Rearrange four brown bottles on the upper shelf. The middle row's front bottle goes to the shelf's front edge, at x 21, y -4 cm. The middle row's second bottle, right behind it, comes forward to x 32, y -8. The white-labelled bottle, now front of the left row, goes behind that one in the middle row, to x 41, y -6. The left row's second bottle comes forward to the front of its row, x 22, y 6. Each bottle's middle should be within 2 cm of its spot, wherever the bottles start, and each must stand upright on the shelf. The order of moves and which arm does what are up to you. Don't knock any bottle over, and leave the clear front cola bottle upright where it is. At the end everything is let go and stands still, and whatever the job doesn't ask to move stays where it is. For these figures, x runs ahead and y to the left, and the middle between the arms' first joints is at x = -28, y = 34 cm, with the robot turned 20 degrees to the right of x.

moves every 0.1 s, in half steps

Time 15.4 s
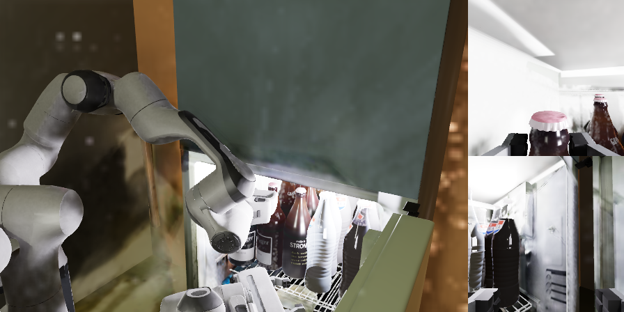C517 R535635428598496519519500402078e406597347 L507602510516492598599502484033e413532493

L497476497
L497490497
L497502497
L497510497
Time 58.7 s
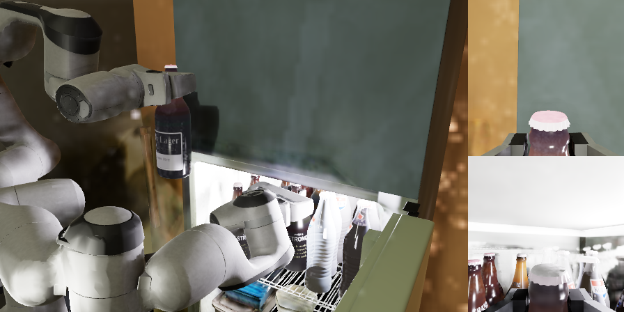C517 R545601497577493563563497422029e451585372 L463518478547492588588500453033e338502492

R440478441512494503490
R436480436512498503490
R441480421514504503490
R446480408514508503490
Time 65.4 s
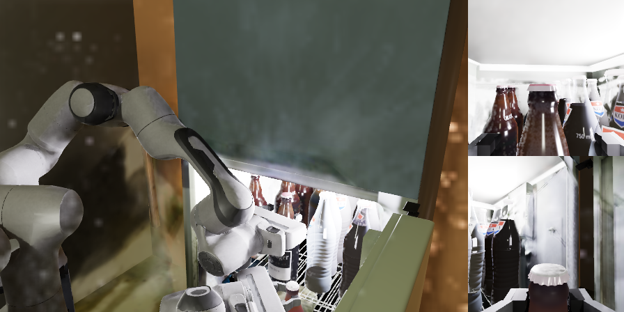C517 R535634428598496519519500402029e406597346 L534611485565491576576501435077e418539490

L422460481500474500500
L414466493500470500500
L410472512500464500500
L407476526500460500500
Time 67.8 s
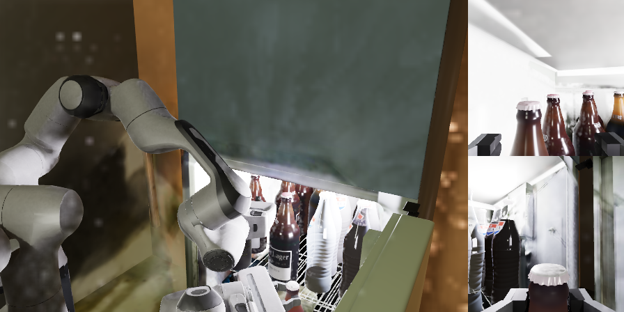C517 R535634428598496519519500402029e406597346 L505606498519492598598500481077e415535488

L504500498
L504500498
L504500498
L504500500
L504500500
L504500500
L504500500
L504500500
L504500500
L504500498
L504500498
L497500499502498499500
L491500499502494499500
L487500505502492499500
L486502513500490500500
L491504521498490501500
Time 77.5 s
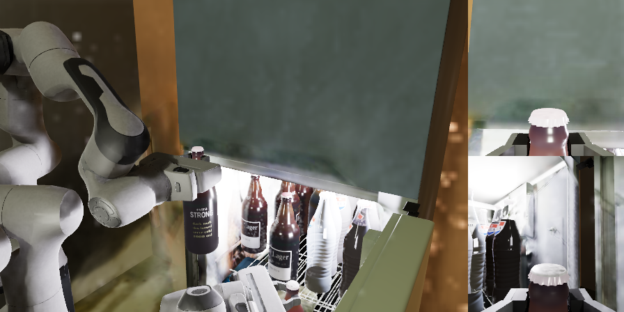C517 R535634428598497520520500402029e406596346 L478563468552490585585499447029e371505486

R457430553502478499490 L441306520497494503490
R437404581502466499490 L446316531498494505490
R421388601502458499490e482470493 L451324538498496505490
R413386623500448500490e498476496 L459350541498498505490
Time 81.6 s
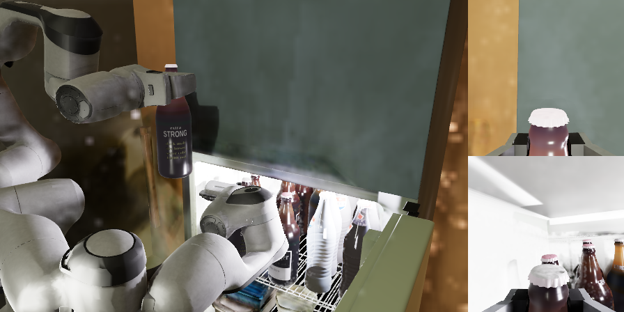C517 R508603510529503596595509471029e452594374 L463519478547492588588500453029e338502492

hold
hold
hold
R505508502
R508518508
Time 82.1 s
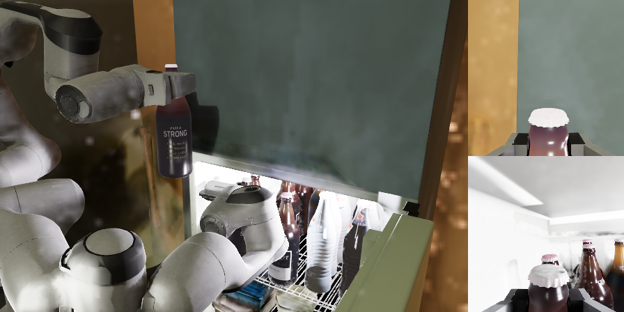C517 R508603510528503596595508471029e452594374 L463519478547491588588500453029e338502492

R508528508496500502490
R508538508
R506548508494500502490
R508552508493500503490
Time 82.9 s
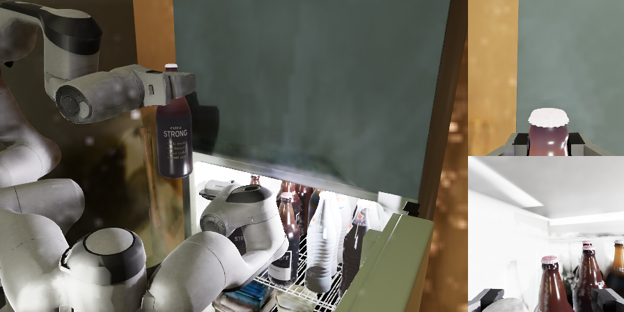C517 R509601510529503596595507471072e452593374 L464518478547491588588500453029e338502492

R506564508492500506507
R503570507492500506500
R503566507492500506500
R505550507493500503500
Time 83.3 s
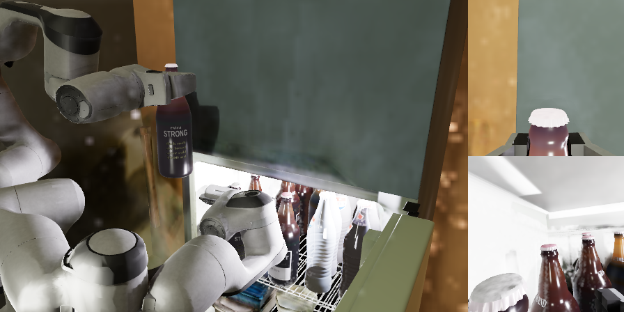C517 R508608510529506596595510471077e452594375 L464518478547491588588500453029e338502492

R506526504
R501504497497496493500
R497494488496494486500
R486488473495488487500
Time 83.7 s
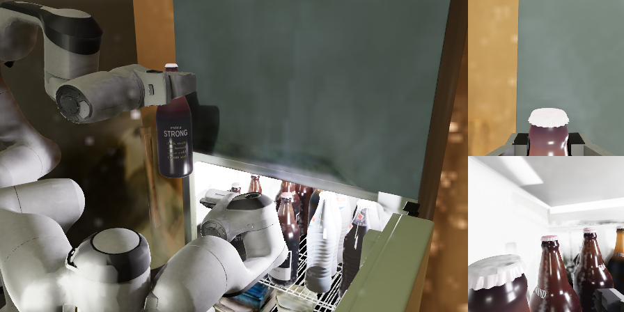C517 R508610511527508596596507472077e452594375 L464518478547491588588500453029e338502492

R479482461495484489500
R474476444495480489500
R470470430495480489500
R485472417498490490500
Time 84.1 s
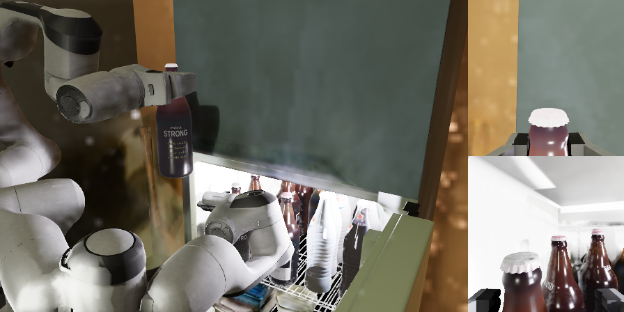C517 R505608505519510598598503481077e451594373 L464518478547491588588500453029e338502492

R499478411501500493500
R523486406504516494500
R538488404506528493500
R550488414508540492500
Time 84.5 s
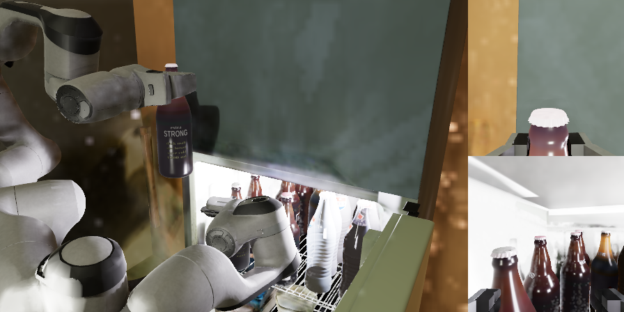C517 R510607493524511596597502475077e446593368 L464518478547491588588500453029e338502492

R556488427511546491500
R554492447512544493500
R549494462510540493500
R537494480508532492500
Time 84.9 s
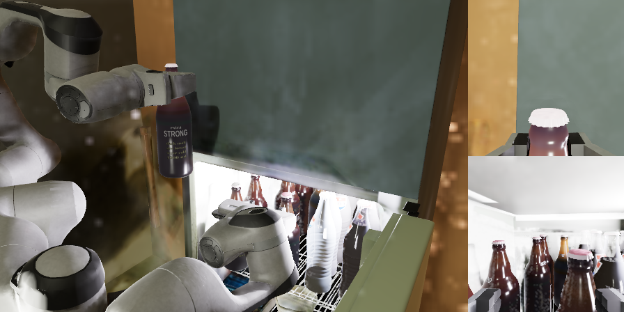C517 R523607483549505587587501451077e440594362 L464518478547491588588500453029e338502492

R527492491506524493500
R508492494504514494500
R496492495502506495500
R488492497
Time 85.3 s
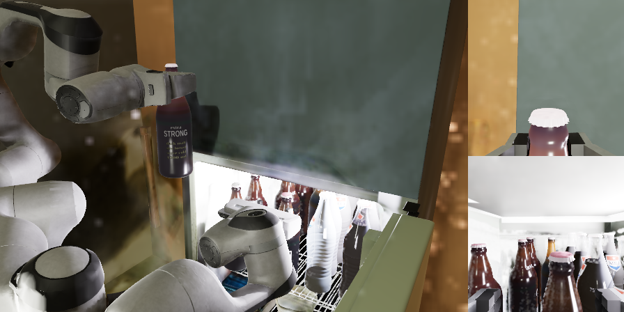C517 R527607483555503583583501445077e439594362 L464518478547491588588500453029e338502492

R485494495
R485494495
R485494495
R487494495
R489494494
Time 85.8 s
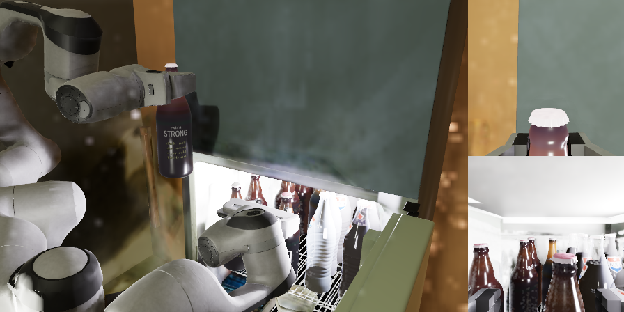C517 R526606483555502583583500445077e439594362 L464518478547491588588500453029e338502492

R493496494
R497498497
hold
hold
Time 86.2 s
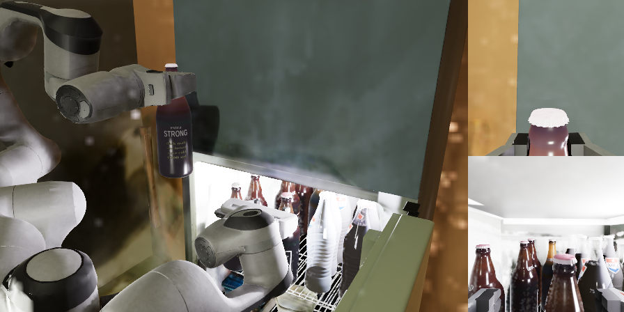C517 R525606482556502583583500444077e438594361 L464518478547491588588500453029e338502492

R502502504
R502502504
R502502504
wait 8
R504500498
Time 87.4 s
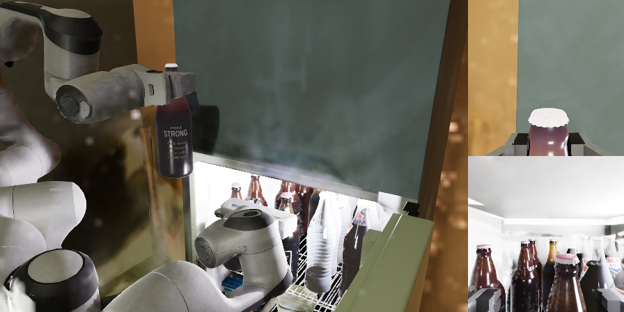C517 R525606483556502583583500444077e438595361 L464518478547491588588500453029e338502492

R504500498
R504500498
R504500498
R512500502500504500500
R519498505500506500500
R531498513500512500500
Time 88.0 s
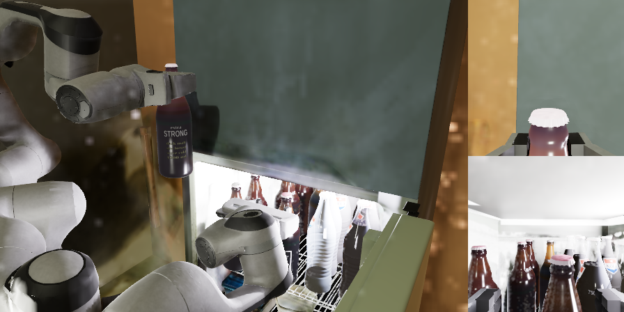C517 R527605483558501581582500442077e438595361 L464518478547491588588500453029e338502492

R541498520498516501500
R544498527497518503500
R544500531495516504500
R536500528493514505500
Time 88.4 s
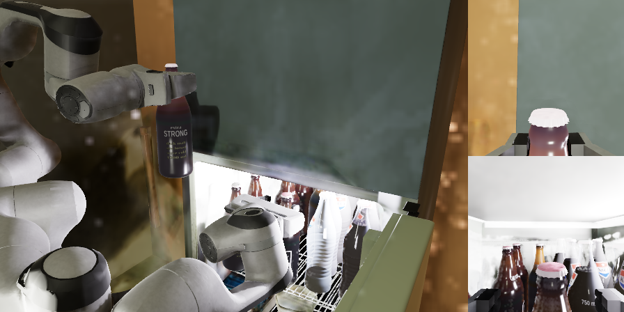C517 R533605486565498576576501435077e441595363 L464518478547491588588500453029e338502492

R531500522492510506500
R520498511490506507500
R512498502490504507500e512428503
R505498496489502505500
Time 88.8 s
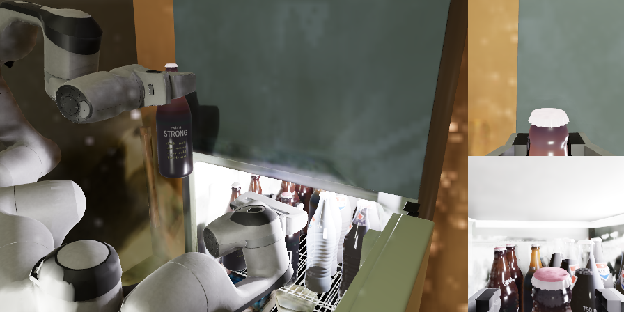C517 R536605490568498573573501432077e444594366 L464518478547491588588500453029e338502492

R501498493489500505500
R500498494492500506500
R500498494492500508500
R500498496492500506500
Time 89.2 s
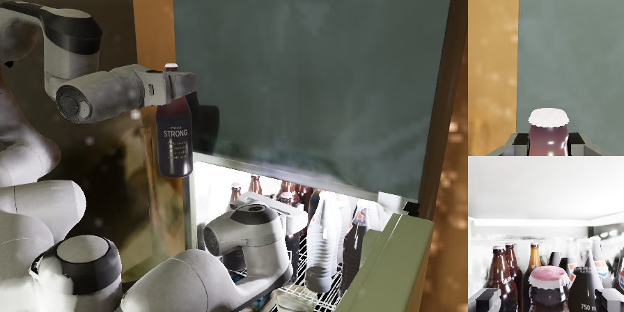C517 R537606489568500573573502432077e444592366 L464518478547491588588500453029e338502492

R498496496493500503500
R499494498494500500500
R499494498495500498500
R497496499
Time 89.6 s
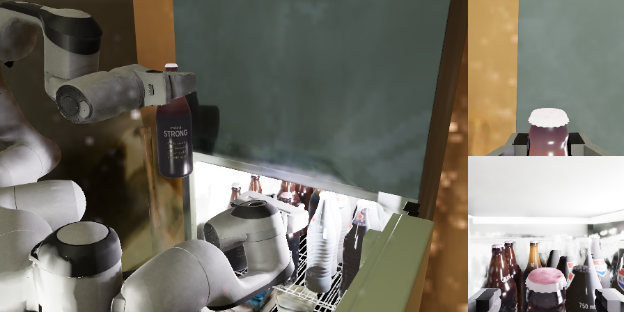C517 R537605489568502573573501432077e445587366 L464518478547491588588500453029e338502492

R495498498
R496500500
R497502499
hold
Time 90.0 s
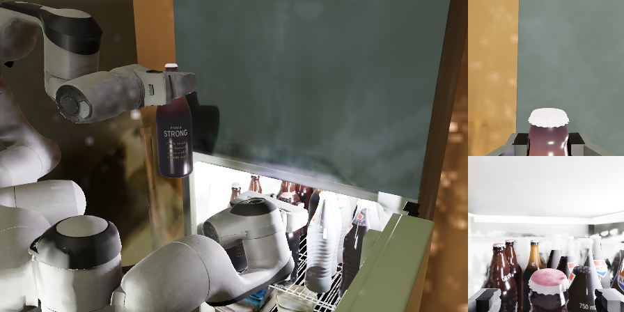C517 R537605489568503573573500432077e445585366 L464518478547491588588500453029e338502492

hold
hold
hold
hold
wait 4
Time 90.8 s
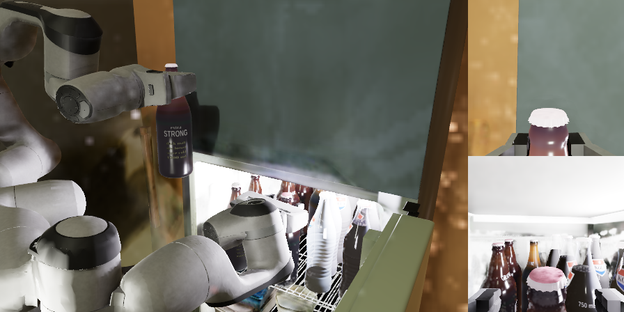C517 R537605489568503573573500431077e445585366 L464518478547491588588500453029e338502492

hold
hold
hold
hold
hold
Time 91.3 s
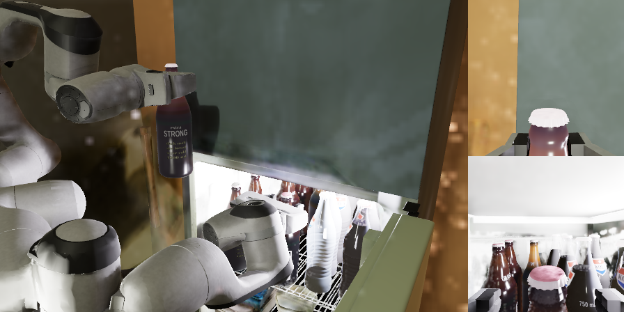C517 R537605489569503573573501431077e445586366 L464518478547491588588500453029e338502492

hold
hold
hold
hold
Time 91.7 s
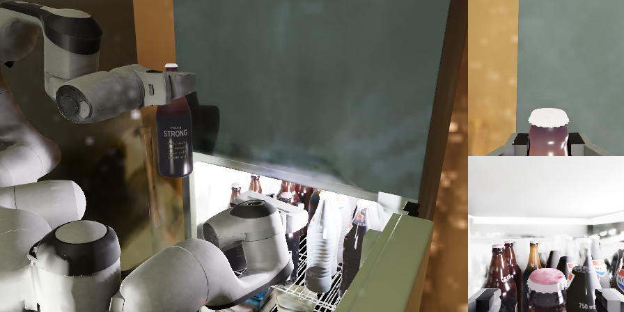C517 R537605489569502573573501431077e445587366 L464518478547491588588500453029e338502492

hold
hold
R498500501498498501460
R498500501498498501460
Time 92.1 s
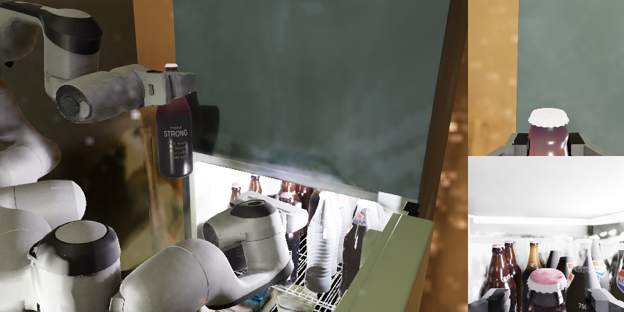C517 R537605489569502573573500431050e445587366 L464518478547491588588500453029e338502492

R498500501498498501460
R500500500498500501460
R500500500500500500468
R500500500500500500468
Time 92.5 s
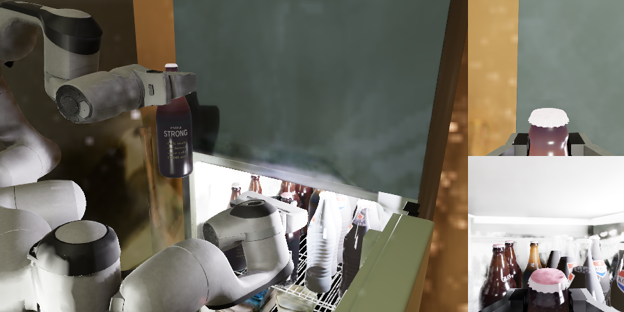C517 R536605489568502573573500432032e445586366 L464518478547491588588500453029e338502492

R500500500500500500468
R500478500
R500454500
R500456500
R500456500
R500456500
R500456500
R500456500
R502456499
R503458501
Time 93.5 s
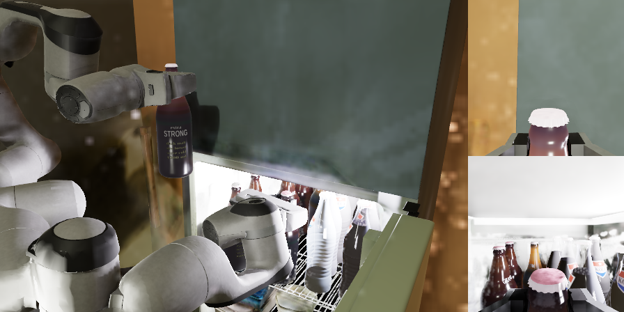C517 R536603488568503573573501432032e445585365 L464518478547491588588500453029e338502492

R501466502
R501480502
R500494500
R502504499
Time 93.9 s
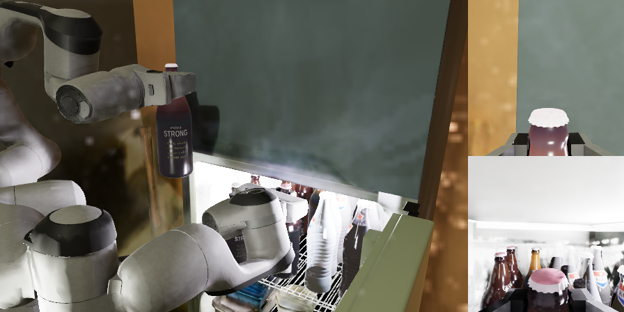C517 R536598489568502574574498432032e445581365 L464518478547491588588500453029e338502492

R504508498
R506508498
R509506507
R512504519504504498490
